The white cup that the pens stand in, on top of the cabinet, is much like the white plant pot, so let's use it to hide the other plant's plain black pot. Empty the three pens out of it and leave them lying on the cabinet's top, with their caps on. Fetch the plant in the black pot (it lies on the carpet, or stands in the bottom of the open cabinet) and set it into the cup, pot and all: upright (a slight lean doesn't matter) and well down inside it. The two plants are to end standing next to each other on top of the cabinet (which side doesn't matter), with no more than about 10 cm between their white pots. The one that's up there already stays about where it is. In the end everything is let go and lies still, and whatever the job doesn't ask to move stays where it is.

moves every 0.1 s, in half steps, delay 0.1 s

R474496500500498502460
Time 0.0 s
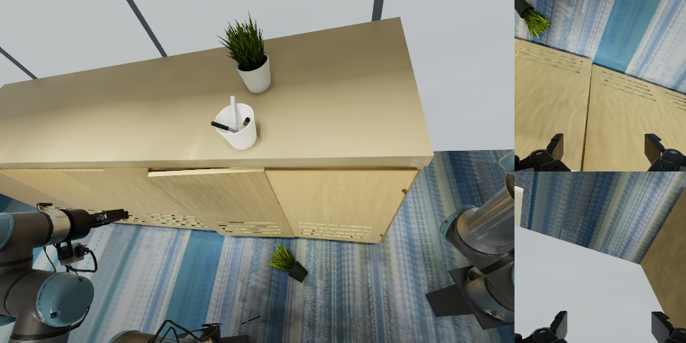C554 R689634386489588547402498481087 L353638320492589545402500482088

R450490498500498504460
R398482499499494508460
R356474498499492510490
R320468497499490514460
R298464498499490514464
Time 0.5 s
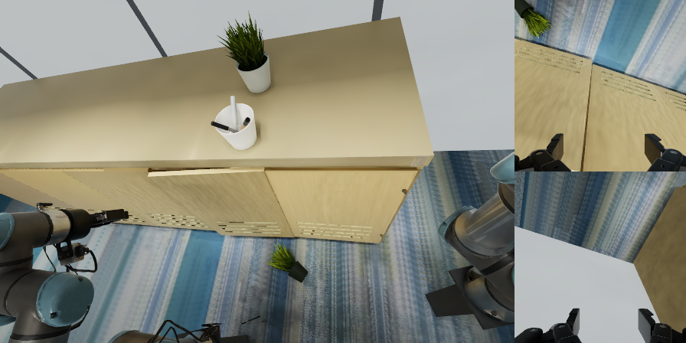C554 R676632386485587547402495479049 L353638320492589545402500482088

R284460497499488516479
R278460496499488516481
R274458494499488516484
R274458494499488518493
R272458494499488518500
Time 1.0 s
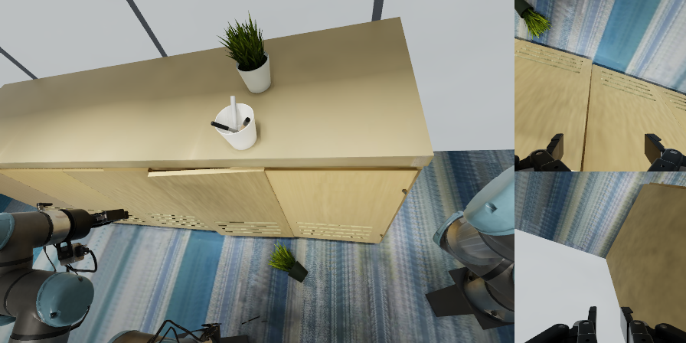C554 R644626385475586545405487473028 L353638320492589545402500482088

R272460494499488518500
R272460492499488518500
R272460492499488516500
R272458492499488516500
R274458494499488516500
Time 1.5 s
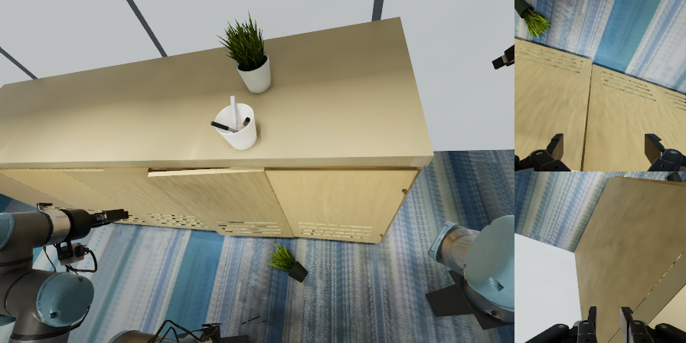C554 R610620385465583542408478467028 L353638320492589545402500482088

R274458494499488516500
R274456494499486518500
R272456494499486518500
R272456494499486518500
R272456494499488518500
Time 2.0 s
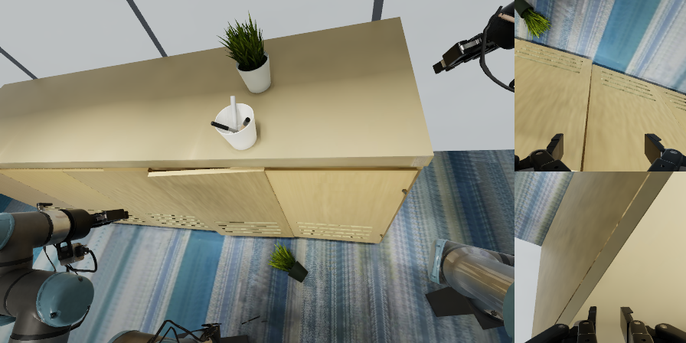C554 R576614384455580539413470462028 L353638320492589545402500482088

R272456494499488516500
R272456492499488516500
R272458492499488516500
R272458492499488516500
R272458494499488518500
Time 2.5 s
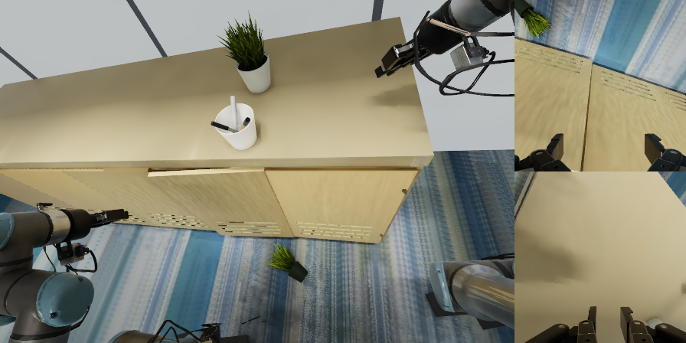C554 R542608384446576535418462457028 L353638320492589545402500482088

R272458494499488518500
R272458494499488518500
R272458494499488518500
R272458494499488518500
R272458494499488516500
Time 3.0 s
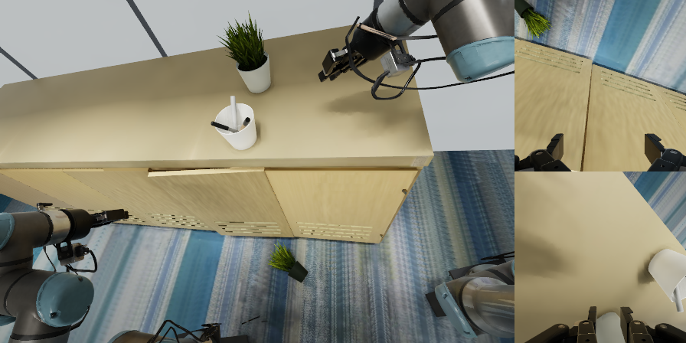C554 R509601383437571531425454452028 L353638320492589545402500482088

R274458494499488516500
R294462493499488516500
R314464493499490514500
R348472493499492512500
R378478495499494510500
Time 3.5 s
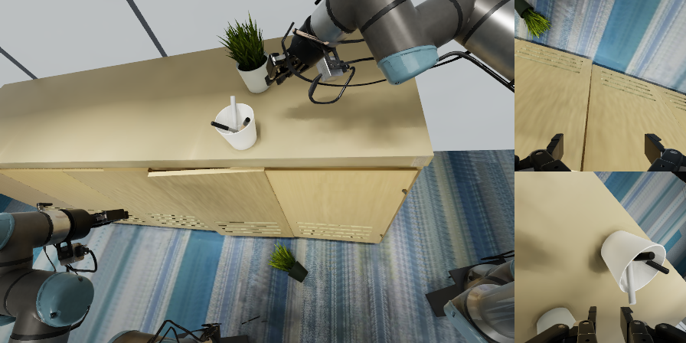C554 R478596383430566526432448448028 L353638320492589545402500482088

R418484496500496506500
R448490498
R472494500
R486496501
R492498499
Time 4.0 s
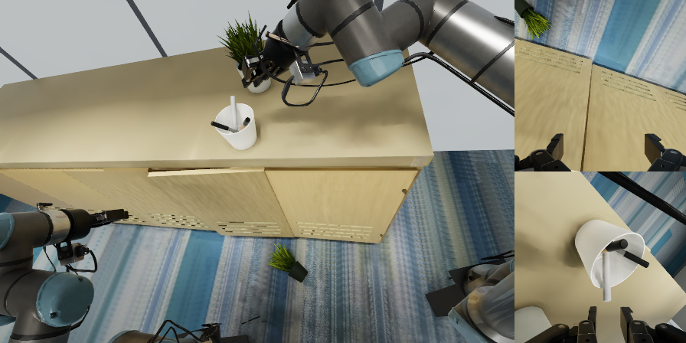C554 R468594382428565525434447447028 L353638320492589545402500482088

hold
hold
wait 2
R479514509
R461530517
R434550527502498500500
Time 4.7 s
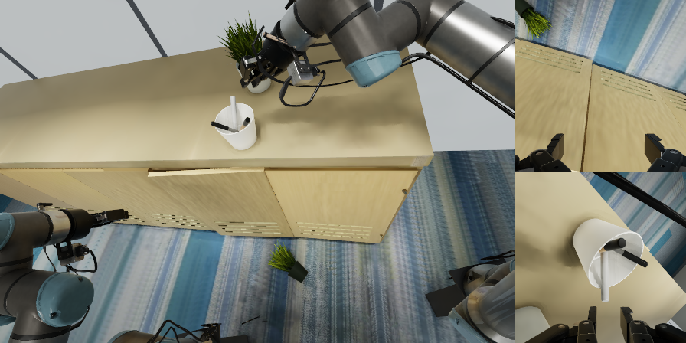C554 R466595383428565525434447447028 L353638320492589545402500482088

R415566534
R415568534
R422564530
R434554525
R446546520
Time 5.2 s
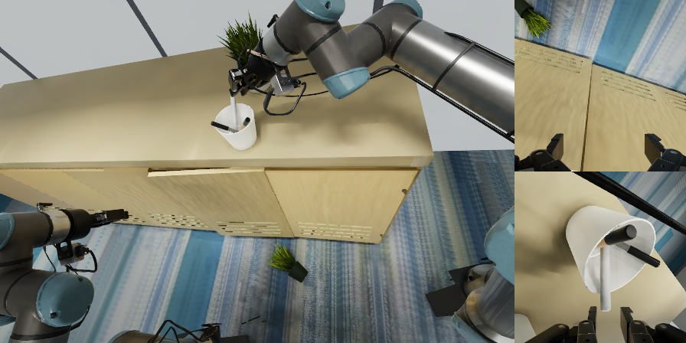C554 R455604387428564525434447446028 L353638320492589545402500482088

R463532513
R477520508
R488512505
R494506502
hold
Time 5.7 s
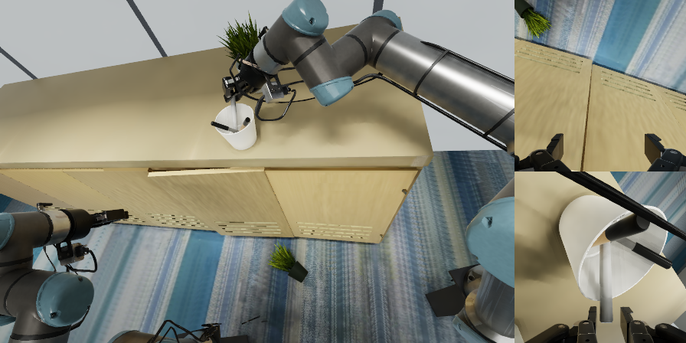C554 R450608389428564525435447446028 L353638320492589545402500482088

hold
hold
hold
R502498500500500500472
R502498500500500500472
R504500500500500500472
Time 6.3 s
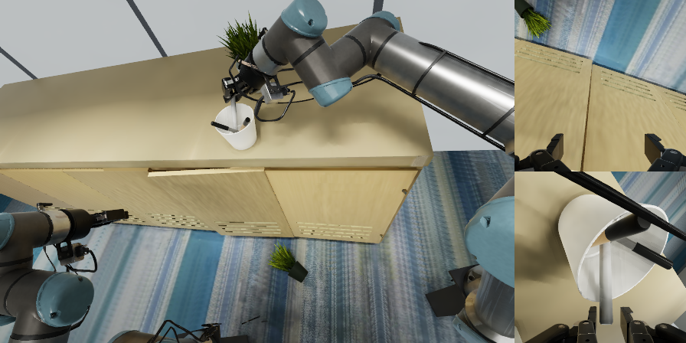C554 R450608389428564525435447446028 L353638320492589545402500482088

hold
R505478508500500500480
R509458517500500500486
R512418529494506500486
R513390539488510497486
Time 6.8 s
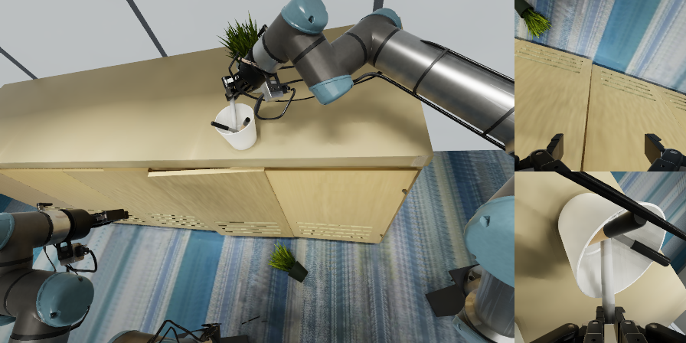C554 R450605390428564525434447446014 L353638320492589545402500482088

R513374541480520497490
R513368537472528496490
R514388529470528496490
R513408521472528496490
R509440513480520497490
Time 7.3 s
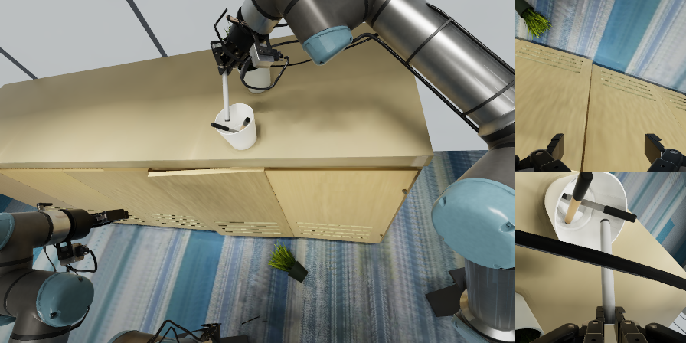C554 R452586395431568525428443460014 L353638320492589545402500482088

R507464509486512497490
R506482504492508499490
R504492502
hold
hold
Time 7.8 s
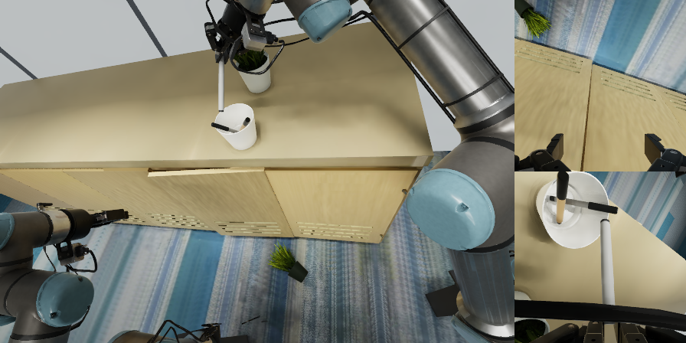C554 R452582396433570525426441468014 L353638320492589545402500482088

hold
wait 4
R514508497490508497490
R530516496480518497490
R561530494462536493490
R587540490446554492490
